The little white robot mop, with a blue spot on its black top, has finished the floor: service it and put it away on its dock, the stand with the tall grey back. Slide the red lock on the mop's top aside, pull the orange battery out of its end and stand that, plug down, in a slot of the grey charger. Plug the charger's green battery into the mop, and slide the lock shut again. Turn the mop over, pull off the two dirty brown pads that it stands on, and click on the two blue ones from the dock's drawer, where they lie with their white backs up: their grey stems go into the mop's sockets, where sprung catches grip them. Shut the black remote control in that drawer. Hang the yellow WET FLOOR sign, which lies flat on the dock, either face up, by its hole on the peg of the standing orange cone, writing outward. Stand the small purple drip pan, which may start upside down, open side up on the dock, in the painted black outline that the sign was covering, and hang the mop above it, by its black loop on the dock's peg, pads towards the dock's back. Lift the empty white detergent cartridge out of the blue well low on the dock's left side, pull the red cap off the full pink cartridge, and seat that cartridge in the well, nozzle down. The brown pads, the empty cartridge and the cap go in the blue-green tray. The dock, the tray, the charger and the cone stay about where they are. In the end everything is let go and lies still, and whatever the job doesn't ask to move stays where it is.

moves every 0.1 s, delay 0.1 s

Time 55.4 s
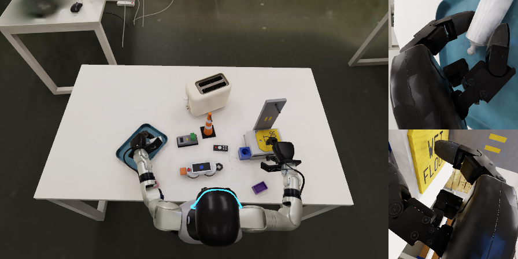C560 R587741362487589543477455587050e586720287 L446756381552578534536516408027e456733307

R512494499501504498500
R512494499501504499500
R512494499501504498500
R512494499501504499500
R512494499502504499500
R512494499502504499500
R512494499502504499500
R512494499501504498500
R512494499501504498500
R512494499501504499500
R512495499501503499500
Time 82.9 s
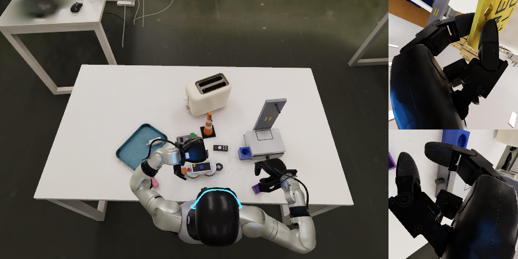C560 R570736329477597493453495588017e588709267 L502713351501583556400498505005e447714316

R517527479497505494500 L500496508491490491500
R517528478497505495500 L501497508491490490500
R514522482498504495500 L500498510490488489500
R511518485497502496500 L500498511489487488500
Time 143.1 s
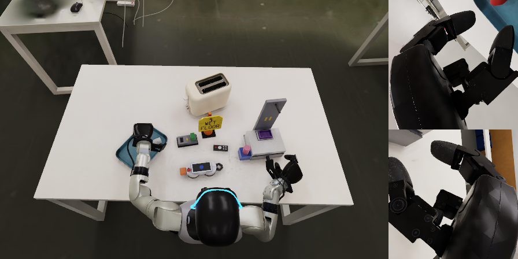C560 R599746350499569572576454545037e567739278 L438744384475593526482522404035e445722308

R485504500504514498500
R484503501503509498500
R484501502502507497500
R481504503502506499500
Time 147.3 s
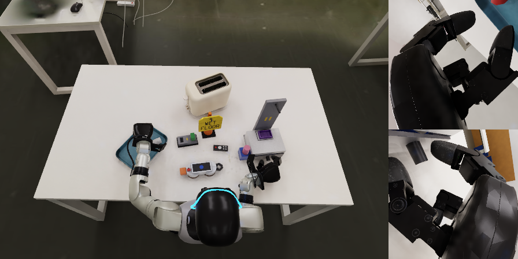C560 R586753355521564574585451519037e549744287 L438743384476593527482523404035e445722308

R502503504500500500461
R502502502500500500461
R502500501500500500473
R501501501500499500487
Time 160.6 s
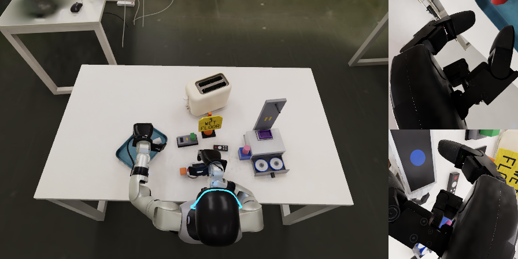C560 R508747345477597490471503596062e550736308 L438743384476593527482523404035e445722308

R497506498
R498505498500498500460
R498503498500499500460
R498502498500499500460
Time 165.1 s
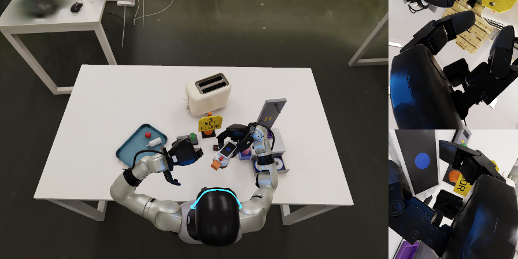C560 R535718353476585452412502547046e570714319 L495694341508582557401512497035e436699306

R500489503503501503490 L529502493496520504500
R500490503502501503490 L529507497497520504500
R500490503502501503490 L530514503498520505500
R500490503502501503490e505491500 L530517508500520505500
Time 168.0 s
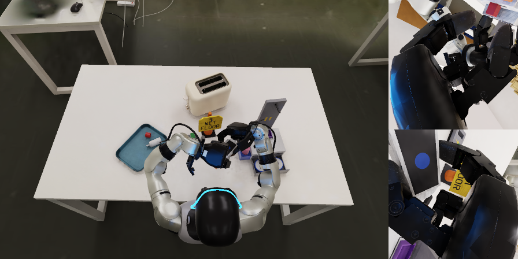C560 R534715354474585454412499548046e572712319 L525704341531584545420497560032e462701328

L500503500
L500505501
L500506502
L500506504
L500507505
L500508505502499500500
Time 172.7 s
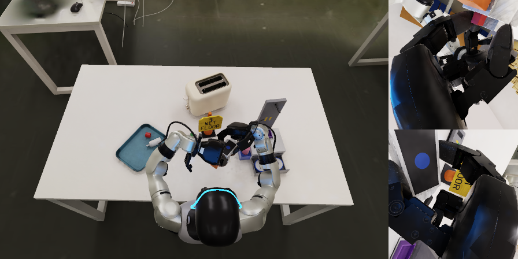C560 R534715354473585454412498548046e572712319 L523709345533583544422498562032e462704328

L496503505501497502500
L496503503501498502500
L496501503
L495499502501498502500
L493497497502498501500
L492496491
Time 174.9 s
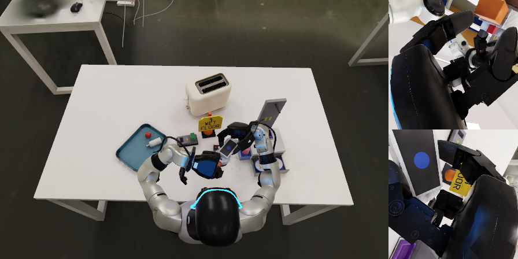C560 R535715354474585454412499548046e572712319 L519710335535578552421496561041e454710323

hold
L501503500501500498500
L503506500503500498500
L504509502505501497500
L504509502506501497500
L504509503506501497500
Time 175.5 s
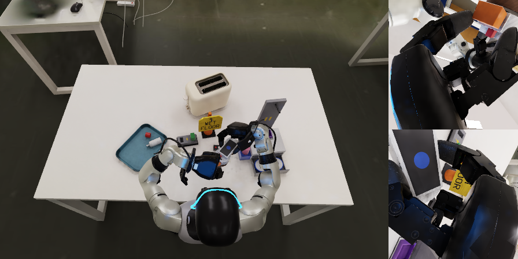C560 R535715354473585454412499548046e572712319 L519712335537576554421496561042e455713322

L503506502505500498500
L503506502503500499500
L503506502
L503507501
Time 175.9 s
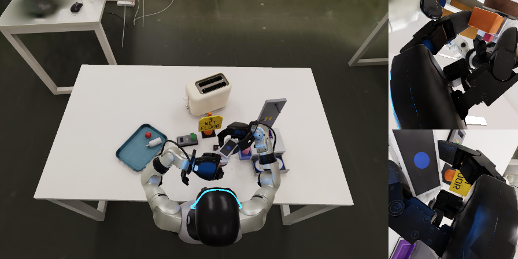C560 R535715354473585454412498548046e572712319 L520714336539572557421494561042e456716321

L502506501
L502505501
L502503500500501499460
L502502499500501499460
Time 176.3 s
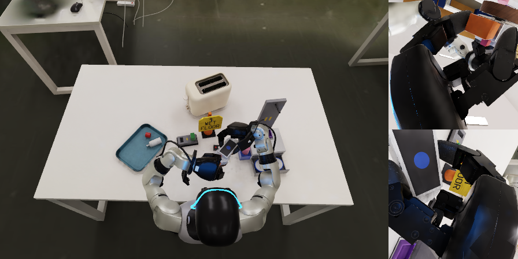C560 R535715354473585454412498548046e572712319 L521716336539572558421494561038e457718321

L501502499499500499469
L500502500499500499475
L500502500499500499475
L501502500500500500475
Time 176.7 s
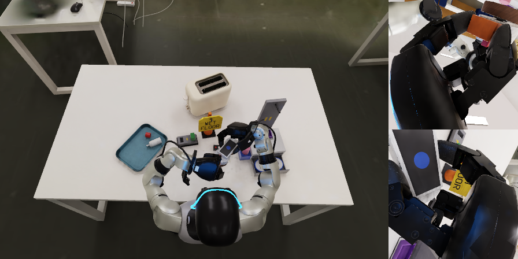C560 R534715354473585454412498548046e572712319 L521716336540571557421495561029e457718321

hold
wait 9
L499499499
L498499497
L496498495
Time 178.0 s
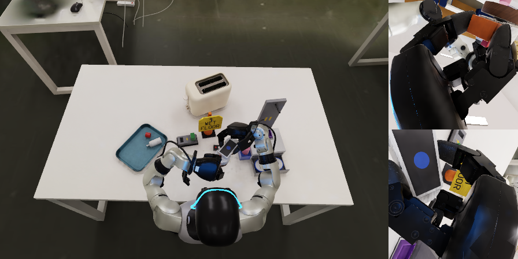C560 R535715354474585454412499548046e572712319 L521717336540572557421495561029e457719321

L493498493
L491497489
L489497488500500500490
L487496490498498498490
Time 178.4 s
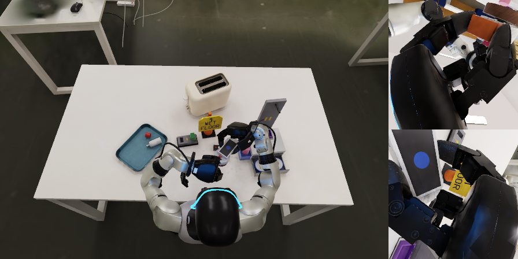C560 R534715354473585454412498548046e572712319 L519716334539572558421495561029e455719319

L485495495496495497490
L482494502493491495490
L480494506491489493490
L477494511489486492490
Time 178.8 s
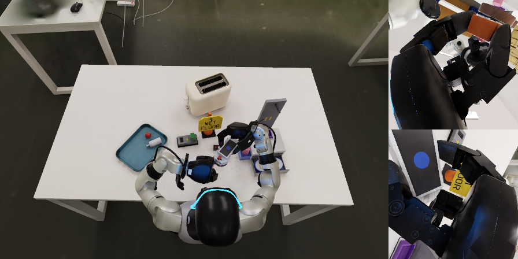C560 R534715354473585454412498548046e572712319 L513716334536574556416501554029e450719315

L476493513488484491490
L475493515488483491490
L475493516488483490490
L476493516488483490490
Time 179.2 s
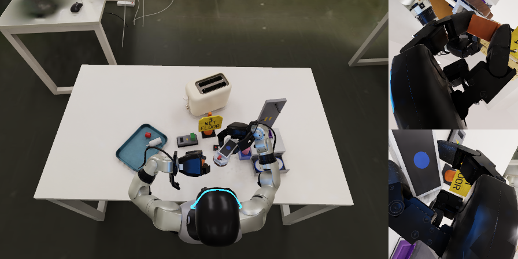C560 R534715354473585454412498548046e572712319 L504715339532579552407515535029e445720309

L477493516488483490490
L480495516488484490490
L482497516488483491490
L485500516487483491490
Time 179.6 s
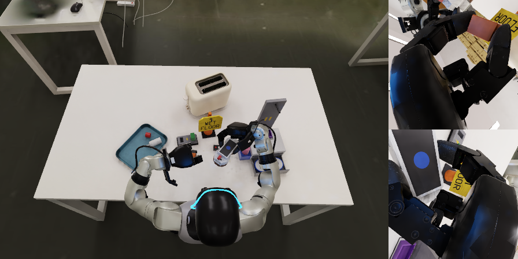C560 R534715354473585454412498548046e572712319 L496715345530584546405528511029e442721304

L487501516487482491490
L489503516488483491490
L490503516488483490490
L490503517488483490490
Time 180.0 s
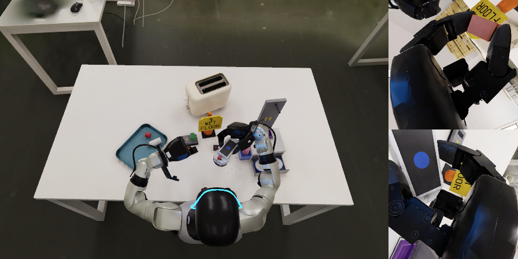C560 R535715354473585454412498548046e572712319 L491718351529588538408537485029e442722302

L490503517488482491490
L490503516488482491490
L490503516488483491490
L490504516488483491490
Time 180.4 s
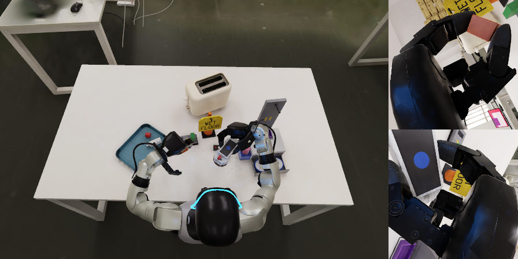C560 R535715354473585454412499548046e572712319 L487720357531590531419542460029e443725301

L490504516487483492490
L490504516488482492490
L489503517488482492490
L489504517489482492490
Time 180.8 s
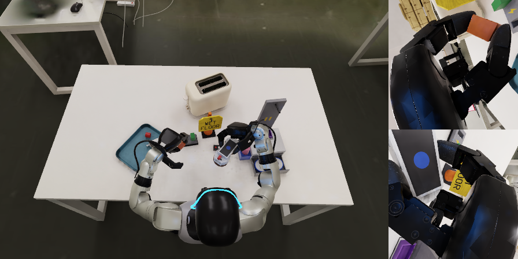C560 R535715354473585454412499548046e572712319 L484723363535591522434541437029e445727303

L489504518488482493490
L490504517488482493490
L491504518489482493490
L493507517489482493490
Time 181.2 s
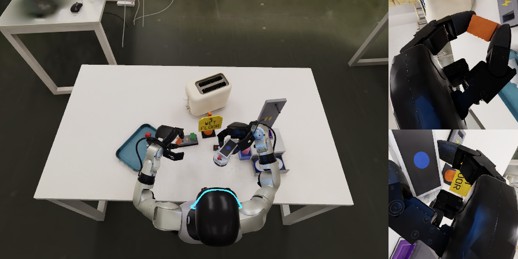C560 R535715354473585454412498548046e572712319 L480726369540590515454534418029e448728305

L496508517489482493490
L499510517489482493490
L501511518488482494490
L503513518488482494490
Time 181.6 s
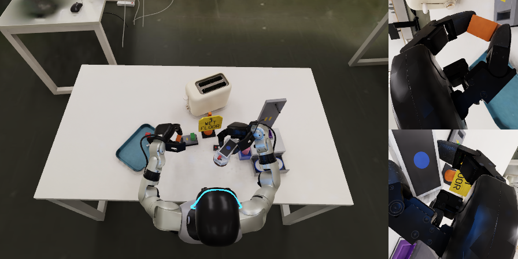C560 R535715354473585454412498548046e572712319 L479731374547588510476523406029e453729309

L504512518489482494490
L503513517489481494490
L503512517489482495490
L501507512494488497490
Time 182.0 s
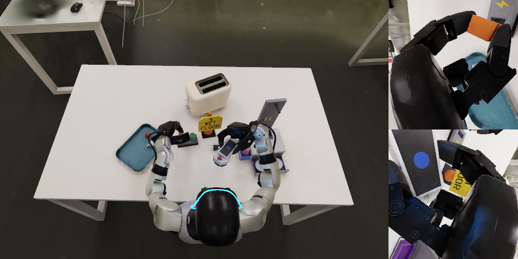C560 R535715354473585454412498548046e572712319 L482737379554584505498508400029e459729314

L500506510496491499490
L500505508498493499490
L502504509498494499490
L502500507500496500490
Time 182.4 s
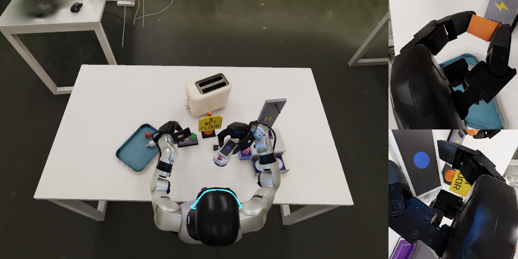C560 R535715354473585454412498548046e572712319 L482742381557582504510498401029e463728317

L501499506501497501490
L500499505502498501490
L501499506502498501490
L501498505503499501490
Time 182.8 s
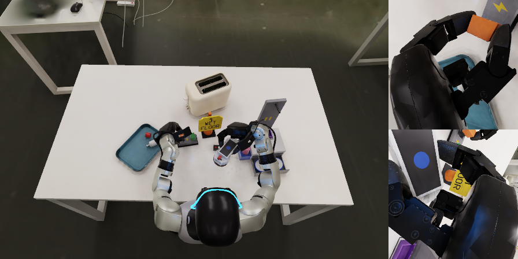C560 R535715354473585454412498548046e572712319 L482745382558582504515494401029e465728318

L501497504503500502490
L501496504504501502490
L502496503504501502490
L502495503503502501490
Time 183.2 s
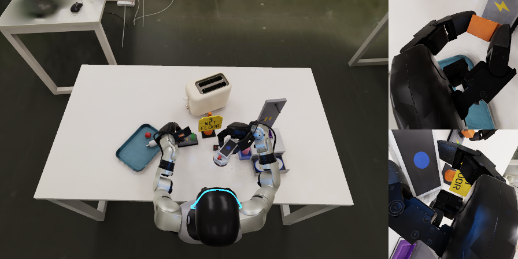C560 R535715354473585454412498548046e572712319 L482746383558582504516494402029e465728318

L502493503503502501490
L502493503503502501490
L502492502503501501490
L502492502503501501490
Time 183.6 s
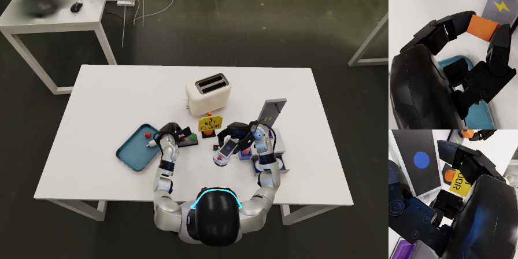C560 R535715354473585454412498548046e572712319 L482747383558582504516494402029e466728317

L502492502503501501490
L503492502504502501490
L503492502504502502490
L503492502504502502490
L503492502503502501490
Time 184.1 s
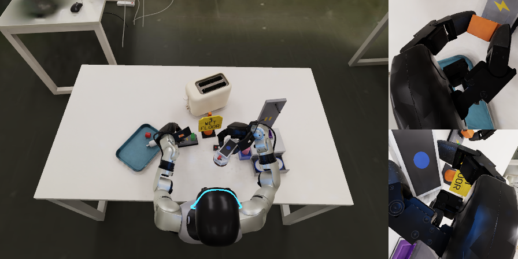C560 R535715354473585454412498548046e572712319 L482747383558582505517494402029e466728317

L503492503503502501490
L503492502503502501490
L503492502503502501490
L503492502504502501490
L503492502504502501490
L503492503504502501490
L503492503503502501490
L503492503503502501490
L503492502503502501490
L503492502503502501490
L503492502504502501490
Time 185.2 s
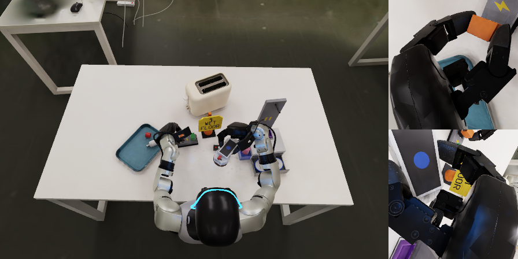C560 R535715354473585454412498548046e572712319 L482747383558582504517494402029e466728317

L503492502504502502490
L503492502504502501490
L503492502503502501490
L503492503503502501490
L503492502503502501490
L503492502503502501490
L503492502503502501490
L503492502503502501490
L503492503503502501490
L501493502504501498490
L500493501504501495490
L500493501505501496490
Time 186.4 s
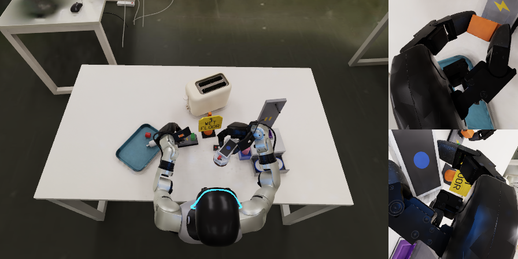C560 R535715354473585454412498548046e572712319 L481747383559581505517494402029e465729317

L501493501504501498490
L502495502503501500490
L502497502503502501490
L502499502503502501490
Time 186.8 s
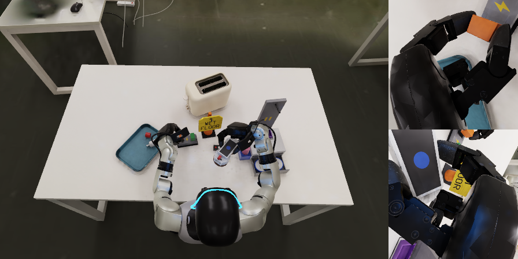C560 R535715354473585454412498548046e572712319 L481747383562578506517494402029e465730316

L502501502503502501490
L502502502
L502501502503501501490
L502501502503501501490
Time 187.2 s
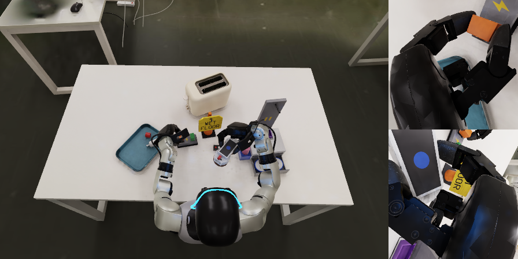C560 R535715354473585454412498548046e572712319 L481750382562578506517494402029e465730316

L502501503503501501490
L503500503503502501490
L502500503503502501490
L502502502502501501490
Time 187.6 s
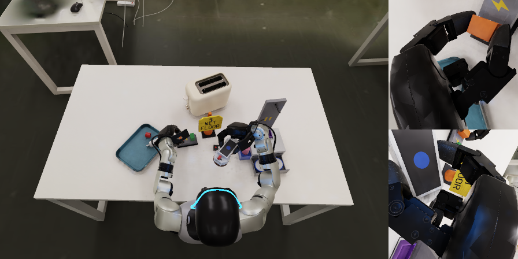C560 R535715354473585454412498548046e572712319 L481751383562578507517495402029e466731315

L500500500500500500490
L500500500
hold
hold
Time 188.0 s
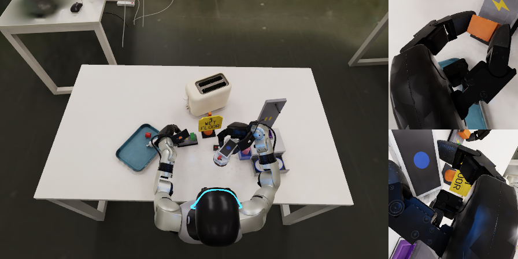C560 R535715354473585454412498548046e572712319 L481751383562578507517496402029e466731315

hold
hold
L501500499501501501520
L501500499501501501520
L500496499501501501515
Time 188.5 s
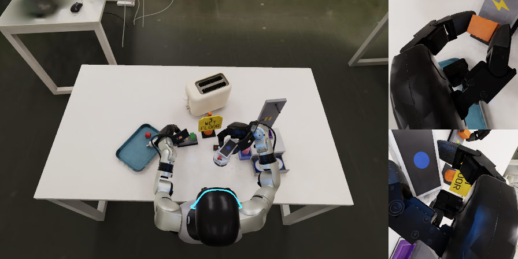C560 R535715354473585454412498548046e572712319 L481752383563578507517495402031e466731316

L500488501501501501510
L502479502502502503508
L504473503503502506506
L511475505504502512506
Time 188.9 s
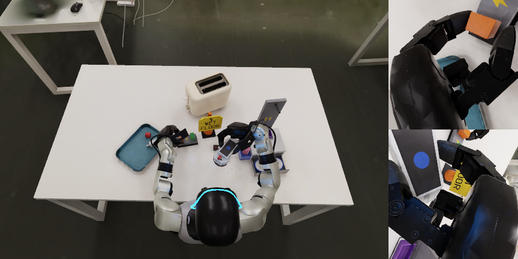C560 R535715354473585454412498548046e572712319 L481751382563578505517492402038e466730316

L517479506503501517506
L523486506503501521506
L524491505502502521506
L518495504502501518505
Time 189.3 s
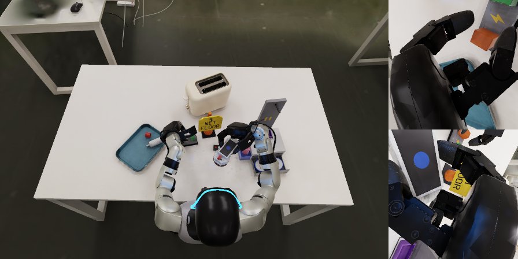C560 R535715354473585454412498548046e572712319 L487745384549587504517495402039e469726320

L514495505502501516506
L513495504502501513506
L511494504502501511505
L509494504503501510505
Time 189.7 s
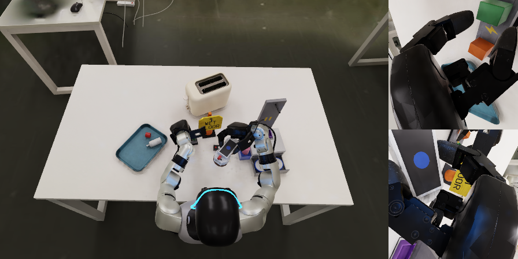C560 R535715354473585454412498548046e572712319 L492746384535594502517496402041e474724323

L508493505503501509505
L509493505503501509505
L509492505504501509505
L506492504504501507505
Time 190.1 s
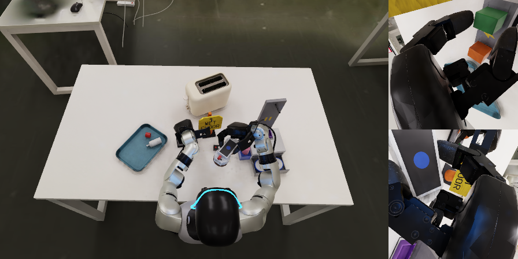C560 R535715354473585454412498548046e572712319 L495746385527596501517496402041e478722324

L503492504504501505500
L502491504504502504500
L502491504504502503500
L502490504505502503500
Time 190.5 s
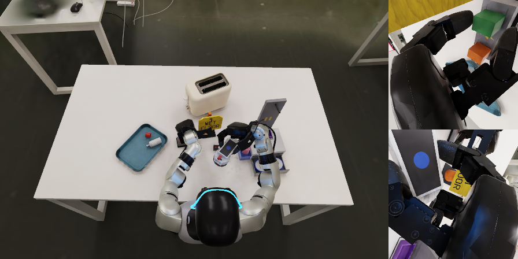C560 R535715354473585454412498548046e572712319 L495746385524597501518496402042e479721325

L502490504505502502500
L502490504505502502500
L502490504504502502500
L502491504504502502500
L501491504504502502500
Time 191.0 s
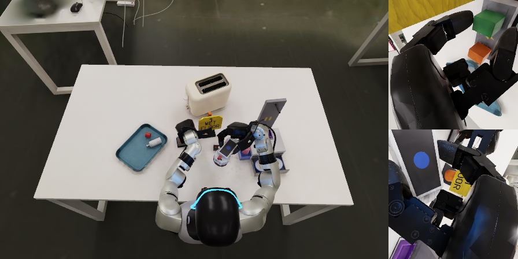C560 R535715354473585454412498548046e572712319 L495746385524597501518497402042e479721325

L501491504504502502500
L501491504504501502500
L501491504504501502500
L501491504504501502500
L502491504504502502500
L502491504504502502500
L502491504504502502500
L502491504504502502500
L502491504504501502500
L501492503504501502500
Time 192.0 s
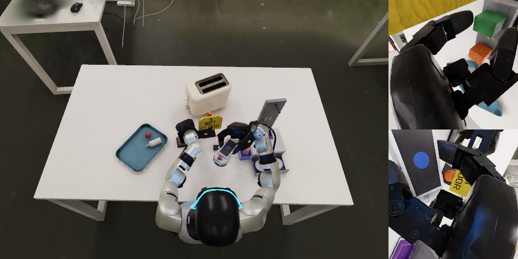C560 R535715354473585454412498548046e572712319 L495746385523597502517498401042e479721325

L500494502503501501500
L501496502
L500497501
L500497501
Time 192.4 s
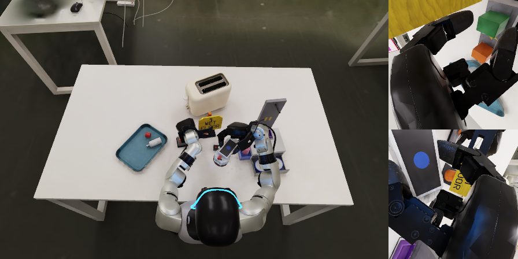C560 R535715354473585454412498548046e572712319 L496744385523597503516500401042e479721325

L500497501
L500498501
L499502501
L499506501502499501500
L499506501
L501506501
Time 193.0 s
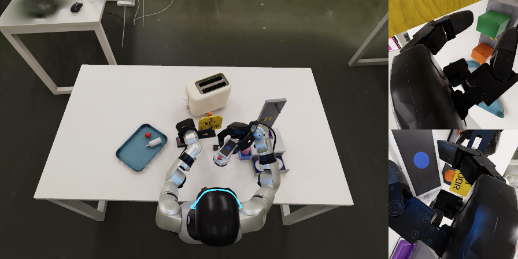C560 R535715354473585454412498548046e572712319 L495746386522597504517501401042e479721324

L500506501
L501508500
L502507500
L503507500
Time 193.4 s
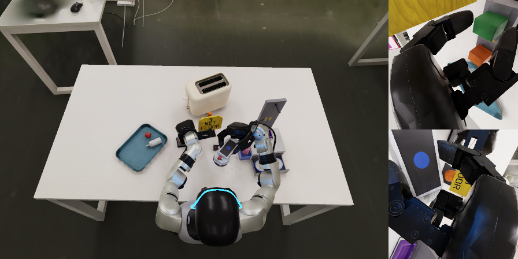C560 R535715354473585454412498548046e572712319 L495748386521598505518502402042e480722324

L503507500
L502505500500501499460
L502502500500501499460
L502500500501501499471
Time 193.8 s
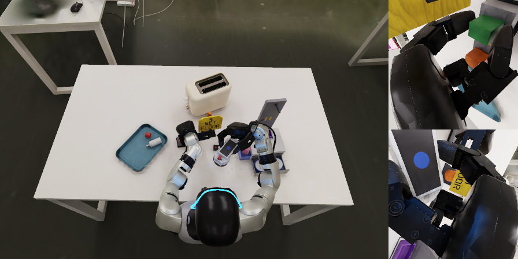C560 R535715354473585454412498548046e572712319 L495750386522597505518501402031e481723323

L501500500501500500475
L501500499500500500475
L501500499500500500475
hold
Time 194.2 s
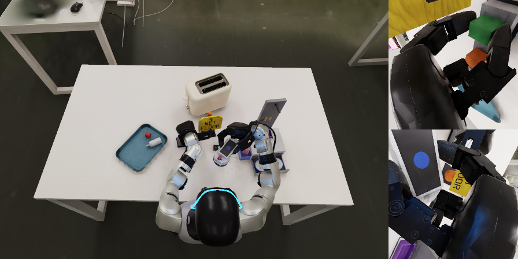C560 R535715354473585454412498548046e572712319 L495750386522597506518502402029e480723323

L502500499
L502500499
L502500499
L502500499
L502500499
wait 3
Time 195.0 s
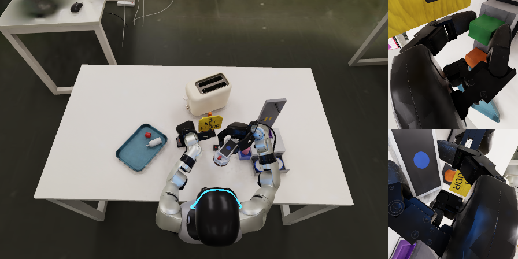C560 R535715354473585454412498548046e572712319 L495750386522597506518502402029e480723323

hold
L501498500
L501496500
L500492500
L500488501
L498482502502501501490
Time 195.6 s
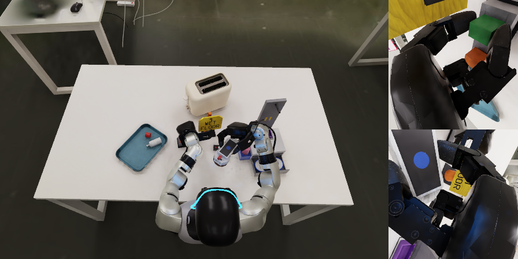C560 R535715354473585454412498548046e572712319 L496750385523597504517500402029e480723323

L497478502503501501490
L495477498506504503490
L494477495508507504490
L491477491511511506490
